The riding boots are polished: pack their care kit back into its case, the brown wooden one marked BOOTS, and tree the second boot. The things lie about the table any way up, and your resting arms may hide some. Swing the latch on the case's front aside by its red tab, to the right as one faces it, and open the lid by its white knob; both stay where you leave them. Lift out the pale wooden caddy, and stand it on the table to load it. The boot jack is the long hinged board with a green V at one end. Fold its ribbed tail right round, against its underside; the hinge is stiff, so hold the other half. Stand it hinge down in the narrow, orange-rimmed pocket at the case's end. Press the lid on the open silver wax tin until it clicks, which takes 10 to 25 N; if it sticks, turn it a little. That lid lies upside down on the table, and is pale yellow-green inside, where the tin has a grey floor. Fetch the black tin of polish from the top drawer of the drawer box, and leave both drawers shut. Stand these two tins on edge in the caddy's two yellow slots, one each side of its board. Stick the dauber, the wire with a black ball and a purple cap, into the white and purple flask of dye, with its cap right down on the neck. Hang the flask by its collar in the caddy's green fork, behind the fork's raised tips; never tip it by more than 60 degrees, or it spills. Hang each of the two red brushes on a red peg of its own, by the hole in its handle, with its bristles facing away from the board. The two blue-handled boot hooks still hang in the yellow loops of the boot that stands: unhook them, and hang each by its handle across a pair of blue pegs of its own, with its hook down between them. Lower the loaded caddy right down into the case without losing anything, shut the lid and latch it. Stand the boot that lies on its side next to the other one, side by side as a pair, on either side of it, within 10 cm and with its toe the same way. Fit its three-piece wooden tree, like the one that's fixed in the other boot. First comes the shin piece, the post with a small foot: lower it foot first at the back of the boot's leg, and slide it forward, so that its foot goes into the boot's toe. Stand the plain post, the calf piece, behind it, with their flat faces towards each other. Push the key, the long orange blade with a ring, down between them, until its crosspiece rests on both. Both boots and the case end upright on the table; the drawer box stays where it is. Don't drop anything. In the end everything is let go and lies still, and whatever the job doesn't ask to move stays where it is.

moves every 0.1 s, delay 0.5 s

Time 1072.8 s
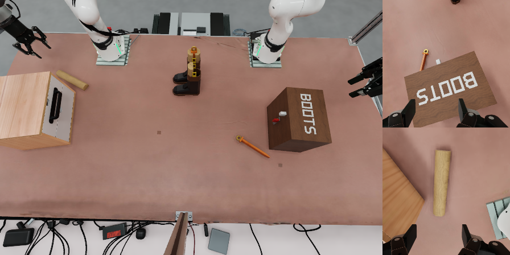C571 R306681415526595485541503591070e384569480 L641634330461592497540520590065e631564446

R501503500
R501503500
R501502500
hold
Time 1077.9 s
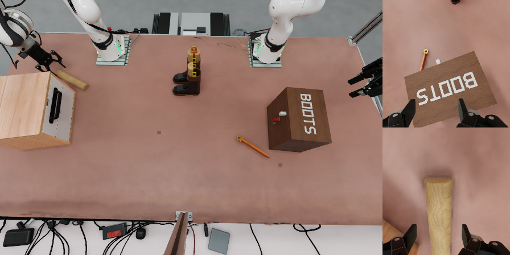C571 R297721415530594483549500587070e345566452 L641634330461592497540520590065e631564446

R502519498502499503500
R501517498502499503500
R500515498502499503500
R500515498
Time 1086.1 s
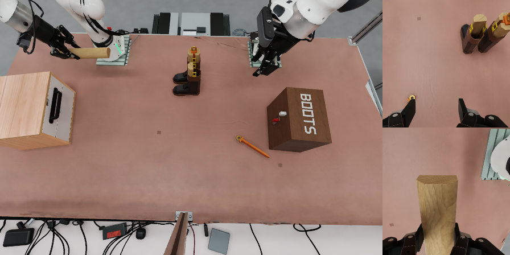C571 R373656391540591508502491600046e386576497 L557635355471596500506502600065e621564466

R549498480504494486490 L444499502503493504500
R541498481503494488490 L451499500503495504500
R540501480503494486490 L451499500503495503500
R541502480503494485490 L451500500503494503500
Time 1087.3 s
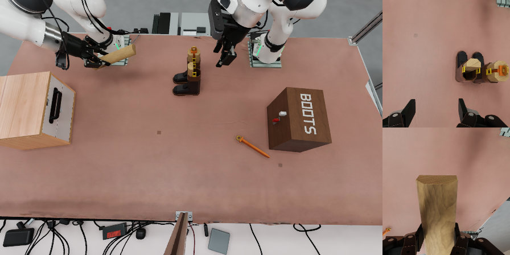C571 R406659385561577519485488598046e377569486 L523636365471596500491497600065e617564460

R531509482503496481490 L446501501502494501500
R526508483503497484490 L453501499502495502500
R526511483503497484490 L450502500503495502500
R526512483503497483490 L449503500503494502500
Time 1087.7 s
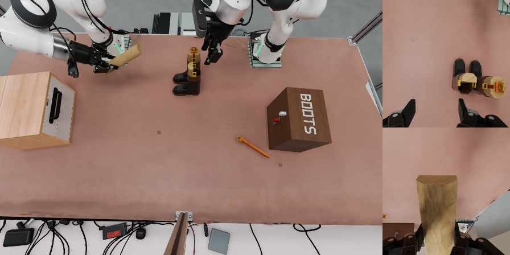C571 R415662383570567524478488597046e373566475 L510636369472596500487496599065e614564454

R528514483503497481490 L445503501503494502500
R524512484503497484490 L451502500502495502500
R523517484503498486490 L449503501503495502500
R524521483502498488490 L448504501503494502500
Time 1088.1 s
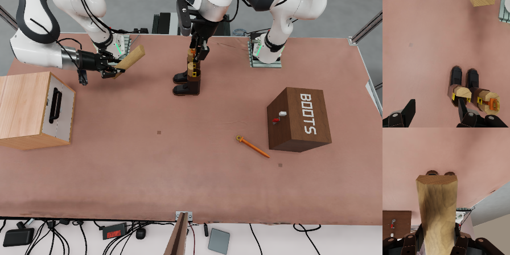C571 R421666382578556528474489596046e370564464 L499637372473596499482496598065e611565447

R525525483502499488490 L444505503503494501500
R523521485501499490490 L452505502503495501500
R519518486501499492490 L454506502504496501500
R516514487500500494490 L460507501504496501500
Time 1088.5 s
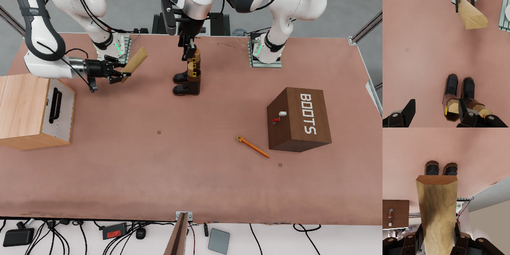C571 R426671380584545531470490595046e367564452 L488638375474597499478495597065e606567440

R514510487500500496490 L464506500503496500500
R513507488499501497490 L467506500503496500500
R513506489499500497490 L471506499502497500500
R511503490499500497490 L479505497502497500500
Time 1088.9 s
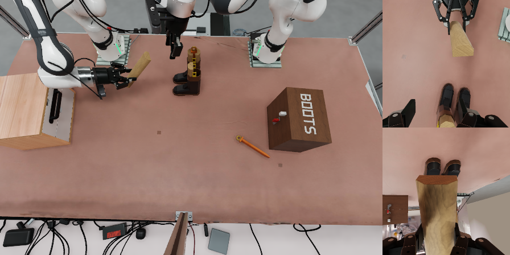C571 R430677379587538533469490594046e365566441 L477639377474596498474494596065e601570433

R510501491499500496490 L483505495
R509500491500501496490 L485505495
R509500491500501496490 L485505495
R508500491500501497490 L485506497
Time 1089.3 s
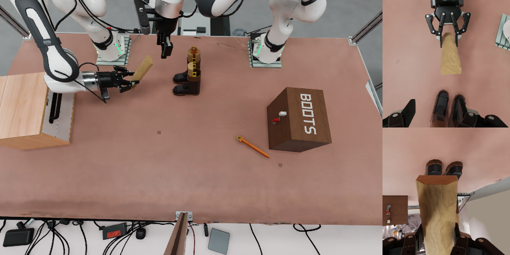C571 R432682378587536534468490594046e364568434 L467640379473596500472492596065e595575427

R508500491499501497490 L484506497
R507500493 L484507497
R505501495 L487506496
R503501497 L490505495
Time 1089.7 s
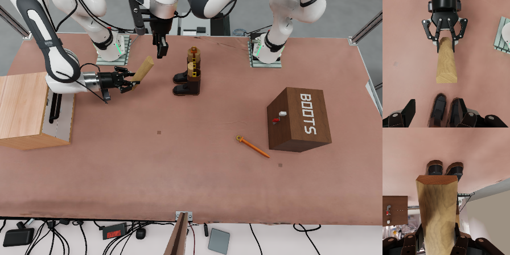C571 R433682378587536534468490594046e364568433 L463641380473596500471492595065e592577425

L492504494
L494504494
L494504494
R499499501 L495504496
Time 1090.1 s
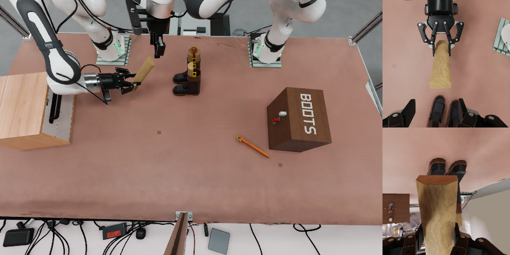C571 R434682376588535533468491594046e363569432 L460641381473596500471492595065e590578424

R499499501 L495503497
R499499501 L497502499
R499499502
R499499502
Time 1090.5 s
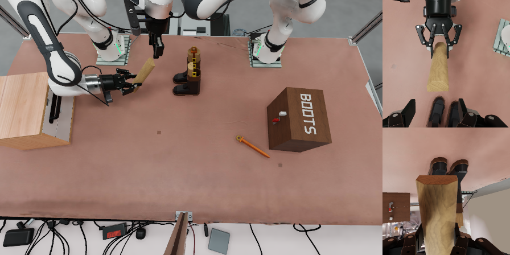C571 R435682375588533533468491594046e363569430 L459641381473596500471491595065e589579424

R499499502 L502498500
R499499502 L502498501
R499499502 L502499501
R499499502 L502499501
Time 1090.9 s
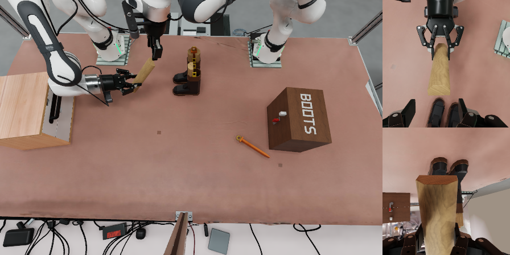C571 R435682375588534533468491594046e363569430 L458643379473596501469491595065e587581422

R499499502 L502500501
R499499502 L503500500
R499499502 L503500500
R499499502 L499510501
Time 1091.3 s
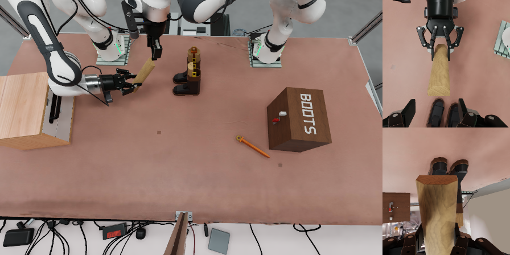C571 R435682375588534533468491594046e363569430 L457643379473596501469491595065e587581422

R499499502 L496520501
R499499502 L493527501
L489530500
L487529499499500502500
L487525498
L488519498
L490515499
L491513498
L491513498
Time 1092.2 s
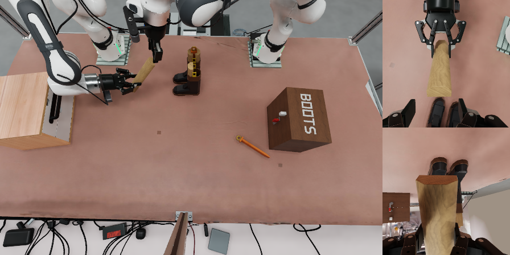C571 R435682375588534533468492594046e363569431 L457648380475597501469492595065e586582422

L491514498
L490515498
L491513499
L492510499
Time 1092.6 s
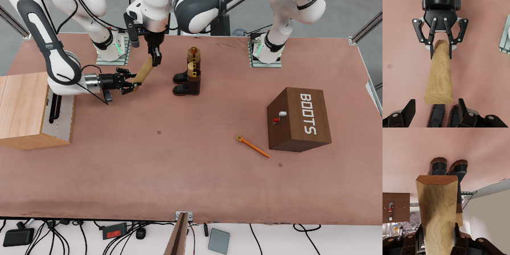C571 R435682376588534533468492594046e363569432 L456653380475597500470492595065e585583421

L493507499
L493505498
L493505498
L495505499
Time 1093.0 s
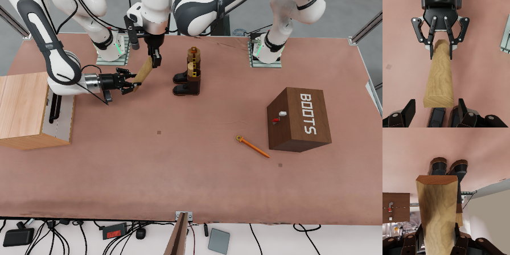C571 R435682376588534533468492594046e363569432 L455656380475597500469492595065e584584420

L496504500
L498502500
hold
hold
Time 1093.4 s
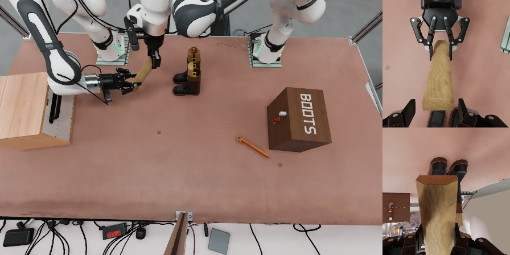C571 R435682376588534533468492594046e363569432 L454657380475597500469492595065e584584420

hold
L501499500500500500460
L501499500500500500460
L501499500500500500460
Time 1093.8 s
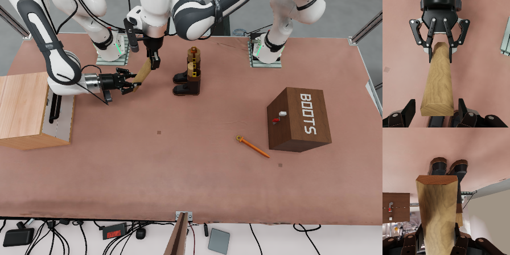C571 R435682376588534533468492594046e363569432 L453658380473596500469492595065e584585420

L501499500500500500460
L501499499500500500460
L501499499500500500460
L501499499500500500460
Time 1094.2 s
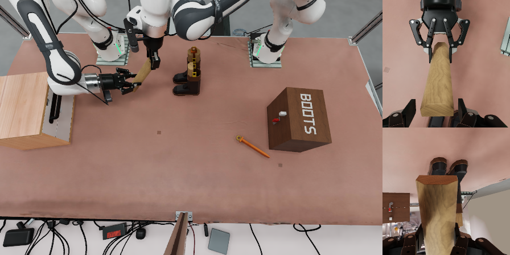C571 R435682376588534533468492594046e363569432 L453658380473596500469492595056e584585420

hold
hold
hold
hold
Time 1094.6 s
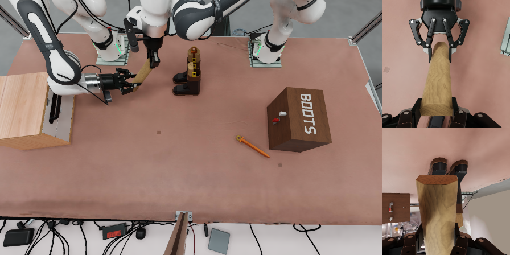C571 R435682375588534532469492595046e363569432 L453658380473596500469492595046e584585420

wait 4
R500500500501499499520
R500500500501499499520
R500500500501499499520
R500500499501500500514
R500502499 L499498503
R499502499 L499498504
R499502499 L499498504
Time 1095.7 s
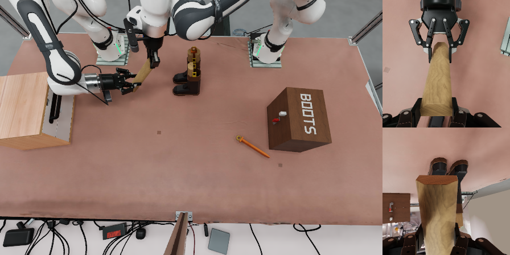C571 R435682375588534532468492595049e363569432 L453658380473596500469492595046e584585420

R499502499 L499498504
R500502500 L499499503
R500502500 L500499502
hold
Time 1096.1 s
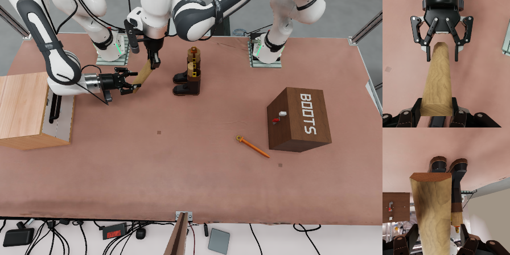C571 R435682375588534533468491594065e363569431 L453658379473596500469492595046e584585420

hold
hold
hold
hold
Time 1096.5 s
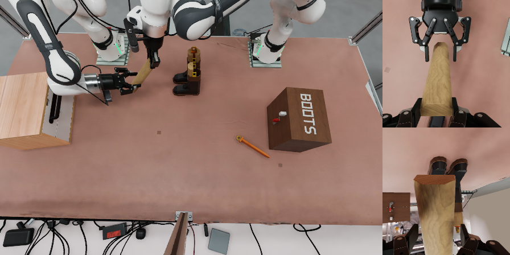C571 R435682375588533533469491594065e363569431 L453658379473596500469492595046e584585420

hold
R490497497
R480493493
R467488489
R459483487
R463483489
R464479487499499503500 L502488501501496500490
R465475486497498507500 L503476501502492500490
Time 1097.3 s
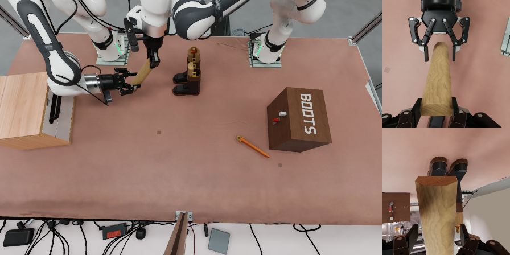C571 R435682375588533533469491594065e363569431 L453658380473596500469492595046e584585420

R468472484496498511500 L506462501504487500490
R470470483494498515500 L508452502505483501490
R475472487494498515500 L507453503506483501490
R473475485493498517500 L508455504507480502490
